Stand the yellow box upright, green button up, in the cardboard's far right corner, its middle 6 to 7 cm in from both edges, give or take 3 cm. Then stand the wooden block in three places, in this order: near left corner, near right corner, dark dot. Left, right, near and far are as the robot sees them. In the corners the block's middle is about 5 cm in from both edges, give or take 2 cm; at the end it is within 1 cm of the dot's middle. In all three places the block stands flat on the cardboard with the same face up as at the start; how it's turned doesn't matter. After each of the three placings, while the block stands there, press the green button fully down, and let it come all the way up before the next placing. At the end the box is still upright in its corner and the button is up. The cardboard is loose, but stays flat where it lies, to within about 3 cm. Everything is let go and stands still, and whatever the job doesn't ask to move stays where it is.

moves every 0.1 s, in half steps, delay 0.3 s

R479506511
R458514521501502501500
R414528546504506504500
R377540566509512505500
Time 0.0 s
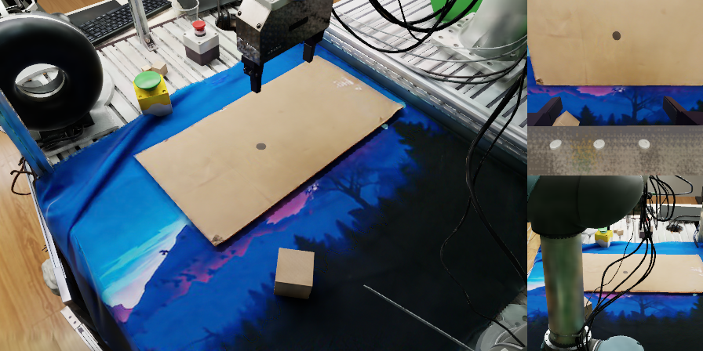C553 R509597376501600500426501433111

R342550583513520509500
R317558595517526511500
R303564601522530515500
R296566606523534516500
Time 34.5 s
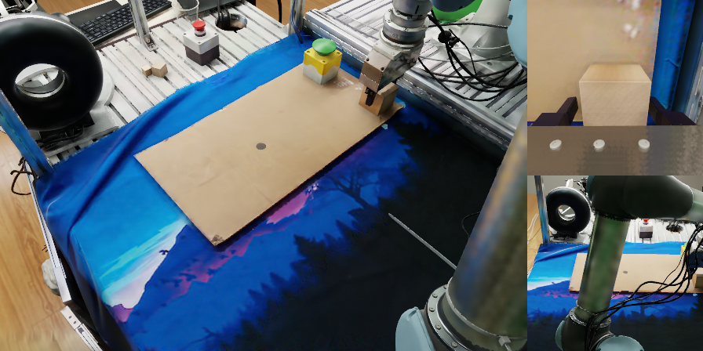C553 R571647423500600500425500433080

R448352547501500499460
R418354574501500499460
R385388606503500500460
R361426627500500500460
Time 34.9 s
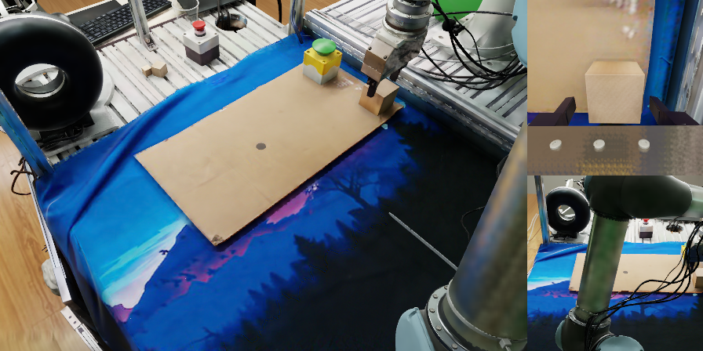C553 R570636424500600499425499434071

R354464632500500500461
R354490632500500500475
R374518610500500500495
R397540590
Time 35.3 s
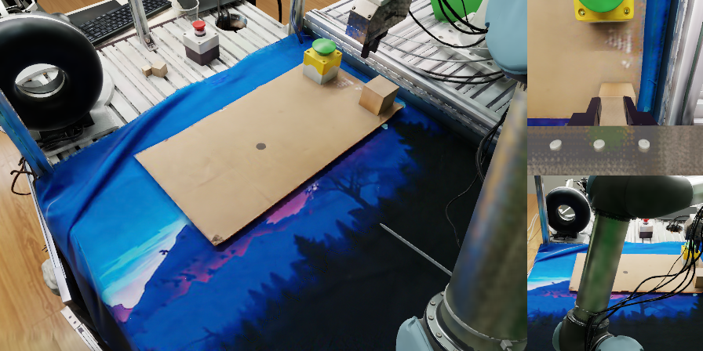C553 R557624438500600500425500434006

R430548561
R456550536
R475540518
R488530510
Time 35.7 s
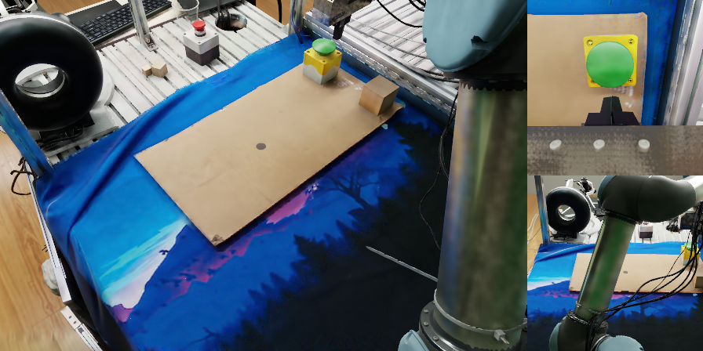C553 R543627451500600500425500433000

R492522506
R496520502
R497514500
R497510500
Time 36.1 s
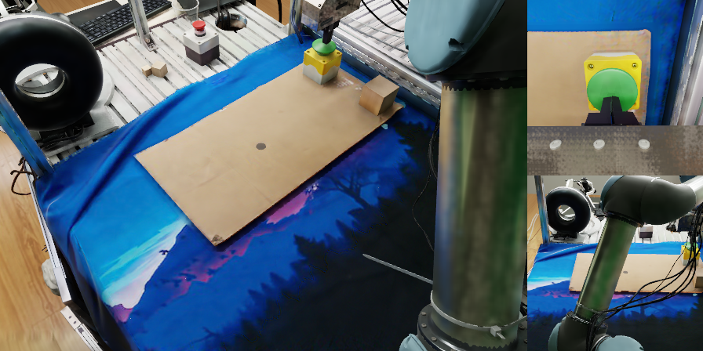C553 R540631453500600500425500433000

R499506499
hold
hold
hold
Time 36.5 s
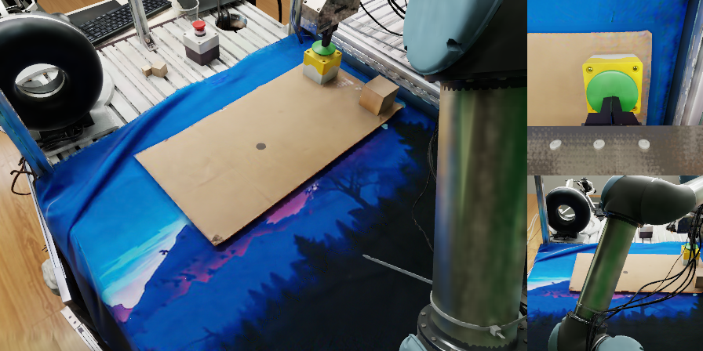C553 R540633453500600500425500433000

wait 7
R498480496
R500458494
R529442469500500500540
R556430445500500500540
R598438408501500501540
R630452377500500500540
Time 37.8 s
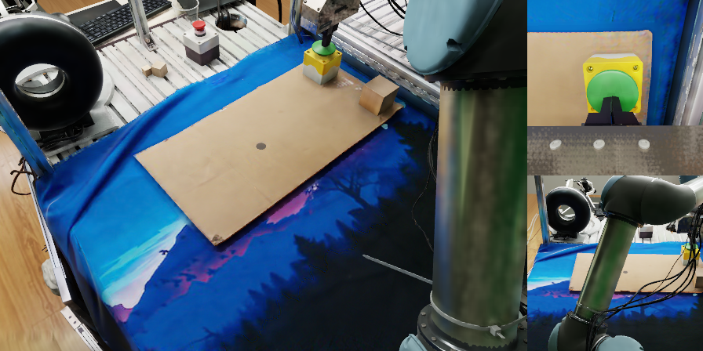C553 R540631453500600500425500434008

R642476364501500501540
R646494360501500501540
R628520376501500501540
R610540392501500501527
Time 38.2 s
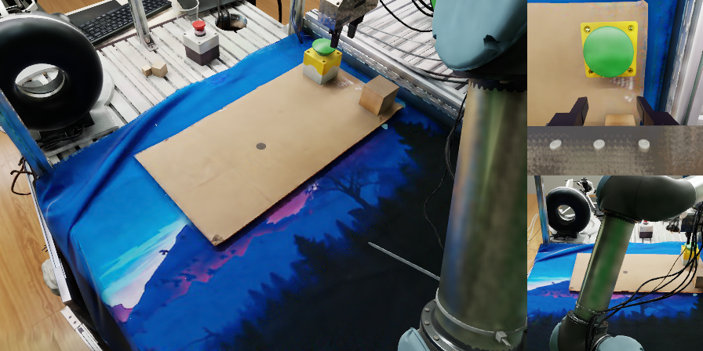C553 R552625442500600500425500433070

R578548422500500500513
R550552448
R529538469
R515524484
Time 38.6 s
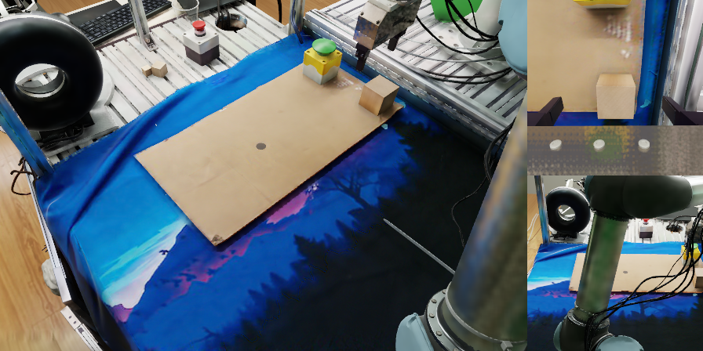C553 R568628427500600500425500433110

R507510493
R503502497
hold
R500496500
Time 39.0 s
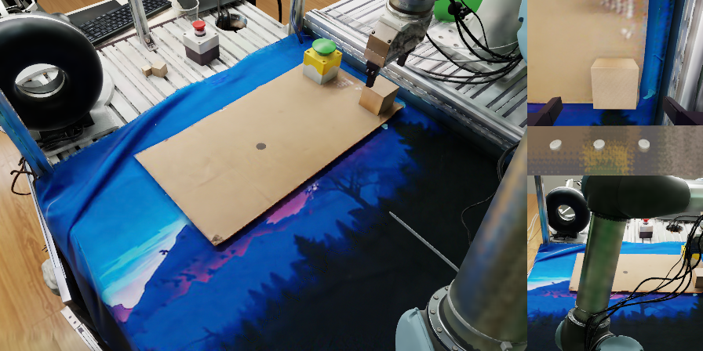C553 R571633424500600499425500433110

R500496500
hold
hold
hold
hold
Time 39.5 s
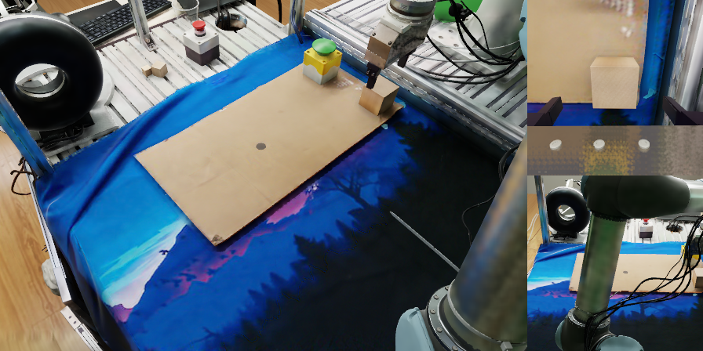C553 R571633423500600500425500433110

R500518500
R500536500
R500558500
R499578499
R499578499
R499572499
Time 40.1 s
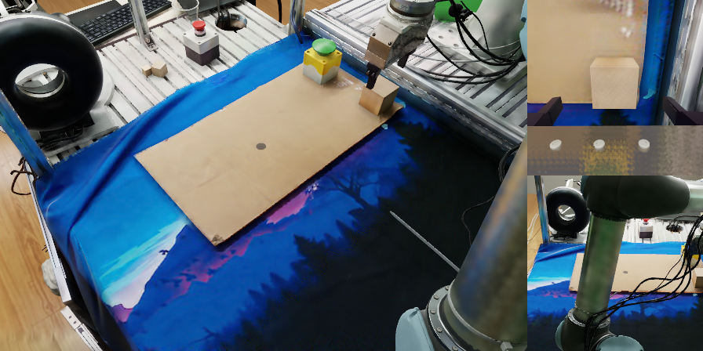C553 R571635423500600500425500433110

R499558499
R499546499
R499532499
R499522499
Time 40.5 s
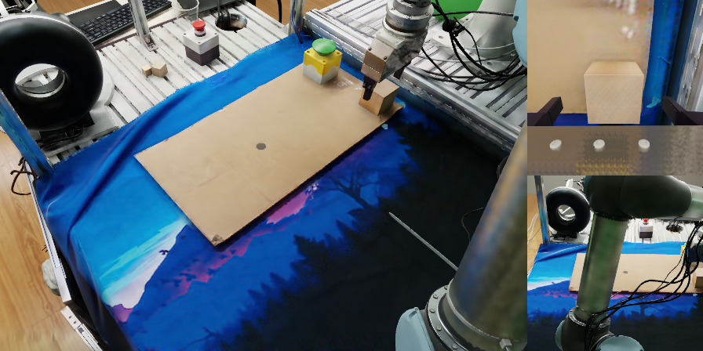C553 R571643423500600500425500433110

R499514499500500500460
R499510499500500500460
R499506499500500500460
R500504500500500500460
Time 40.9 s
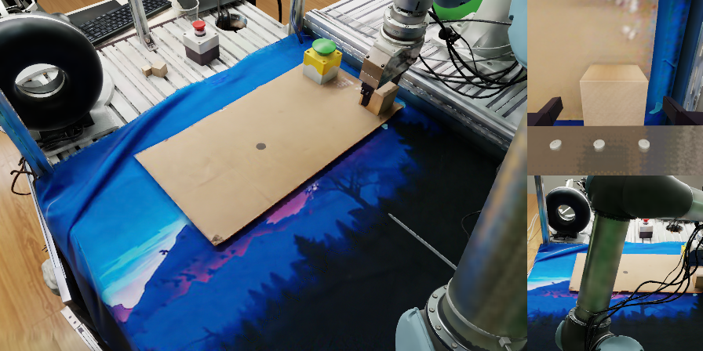C553 R571646423500600500425500433100

R500502500500500500460
R500500500500500500460
R500500500500500500460
R500500500500500500460
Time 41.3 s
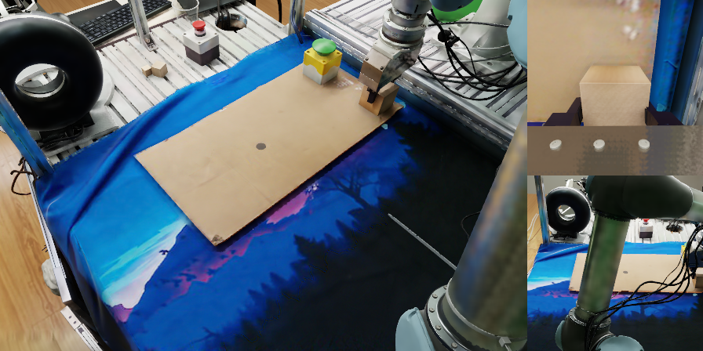C553 R571647423500600500425500433059

R500484500
R500468500
R500450500
R500432500
R500432503
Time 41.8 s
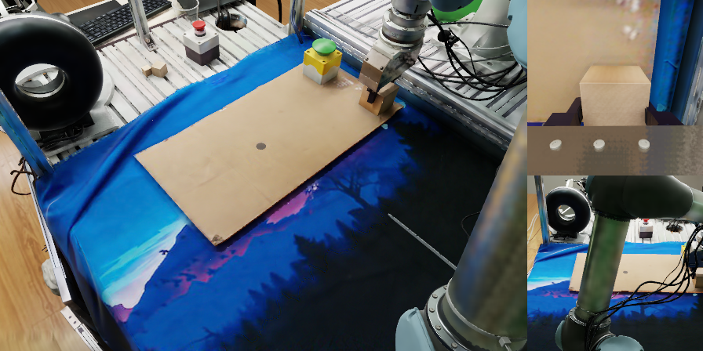C553 R571647423500600500425500433059

R501442501
R501458501
R501470501
R501480501
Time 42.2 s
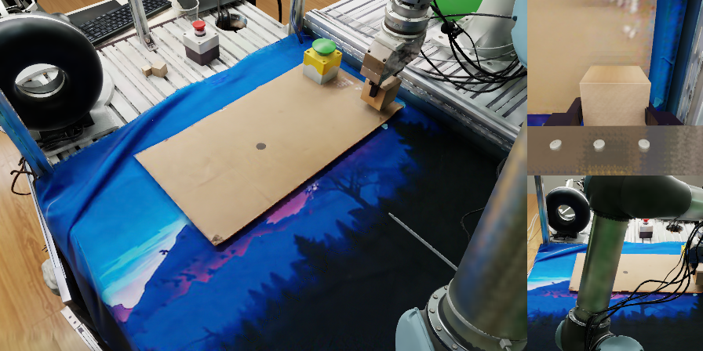C553 R571641423500600500425500433059

R501486501
R501488501
R501490501
R501490501
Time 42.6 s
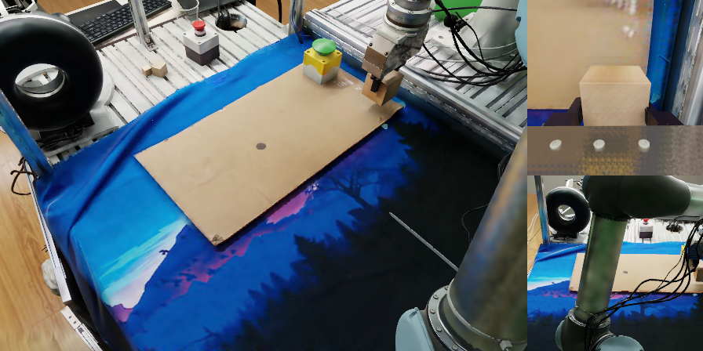C553 R571638423500600500425500433059

R501492501
R500496500
hold
hold
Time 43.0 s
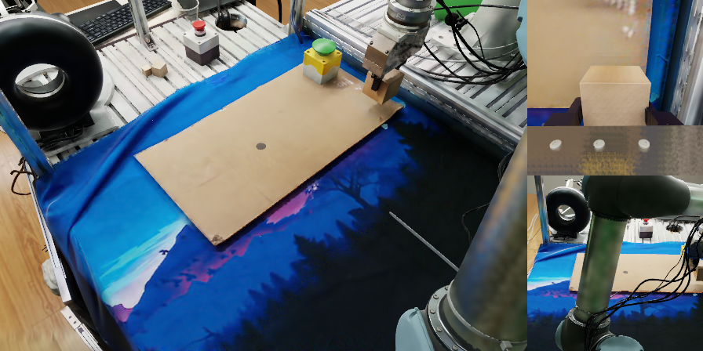C553 R571637423500600500425500433059

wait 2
R480502489
R461502480
R421502459
R386502444
R353502427
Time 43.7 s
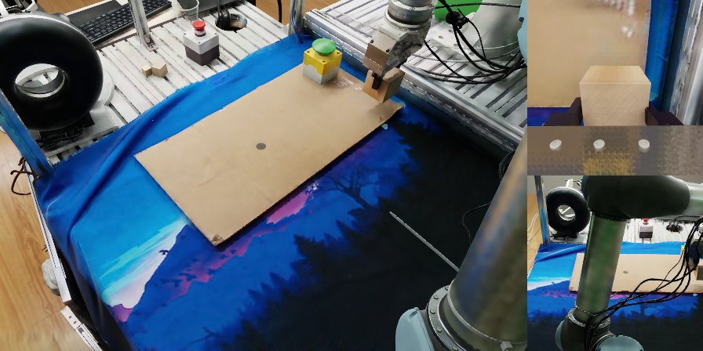C553 R570637423500600500425500434059

R330502413
R315502405
R306502400
R303502397
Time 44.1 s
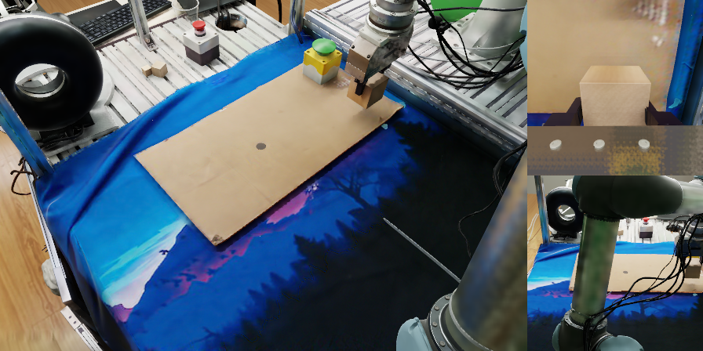C553 R556637416500600500425500434059

R301502397
R305506399
R311510401
R331520412
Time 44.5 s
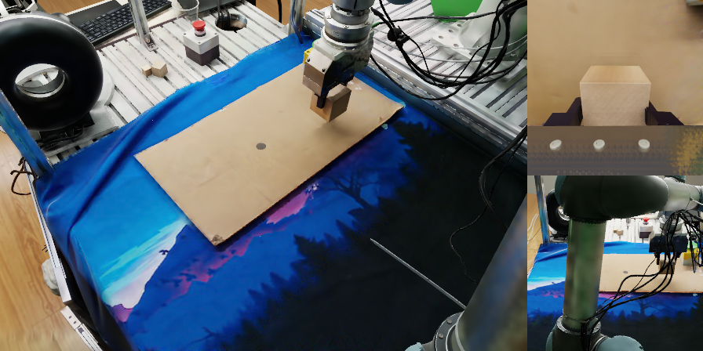C553 R533637404500600500425500433059

R351532422
R389546444
R421558459
R452556475
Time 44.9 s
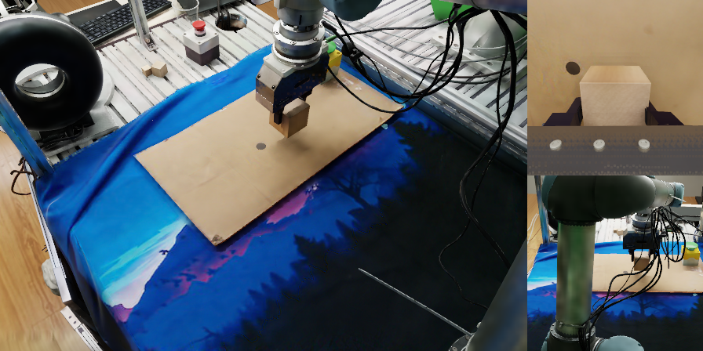C553 R511638393500600500425500433059

R474552484
R488538492
R496526496
R499516499
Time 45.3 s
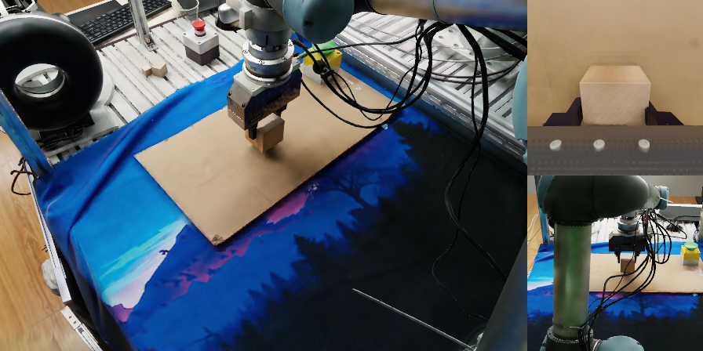C553 R501644388500600500425500433059

R499512499
R499508499
R499506499
hold
